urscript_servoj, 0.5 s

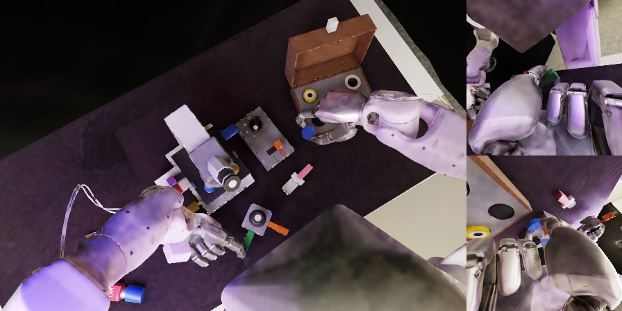R joints -15 -66 89 111 -118 14 8, 351 -254 63, 2 39 -92, -100 1 -2, 30, tips -56 -75 197, -51 -111 197, -28 -76 100, -9 -79 93, 10 -87 83. L joints 105 -15 -59 91 7 40 -18, 195 49 85, -94 -33 -5, 1 15 -99, 20, tips -47 82 195, -47 111 195, -23 75 103, -3 77 97, 16 85 87. Camera 247 38 952, 17 -11 -98, -54 -84 0
servoj([-0.2678, -1.1450, 1.5459, 1.9335, -2.0605, 0.2388, 0.1479]) # right
rq_move(174) # right
set_thumb([-0.056, -0.075, 0.197]) # right
set_index([-0.051, -0.111, 0.197]) # right
set_middle([-0.028, -0.076, 0.100]) # right
set_ring([-0.009, -0.079, 0.093]) # right
set_little([0.010, -0.087, 0.083]) # right
servoj([1.8254, -0.2699, -1.0268, 1.5962, 0.1241, 0.7003, -0.3205]) # left
rq_move(201) # left
set_thumb([-0.047, 0.082, 0.195]) # left
set_index([-0.047, 0.111, 0.195]) # left
set_middle([-0.023, 0.075, 0.103]) # left
set_ring([-0.003, 0.077, 0.097]) # left
set_little([0.016, 0.085, 0.087]) # left

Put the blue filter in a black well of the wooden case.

servoj([-0.2894, -1.0569, 1.6553, 1.8138, -2.0684, 0.2625, 0.1849]) # right
rq_move(190) # right
rq_move(242) # left
set_thumb([-0.047, 0.081, 0.195]) # left
